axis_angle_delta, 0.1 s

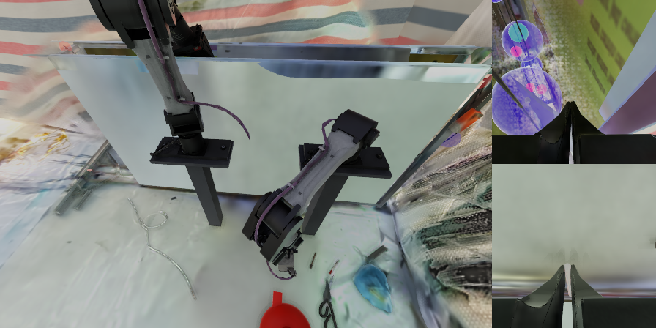R -42 -91 19, 27 2 -96, -9 100 0, 5. L 247 192 628, 37 -26 -89, 93 2 37, 0. Camera -399 -2 892, 64 10 -76, 11 -99 -4

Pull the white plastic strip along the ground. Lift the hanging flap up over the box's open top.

right position: -1.0 0.4 -0.3; rotation: -0.09 1.00 0.00 1.5; gripper: 0.0
left position: 0.0 0.0 0.0; rotation: 0.35 0.37 -0.86 0.3
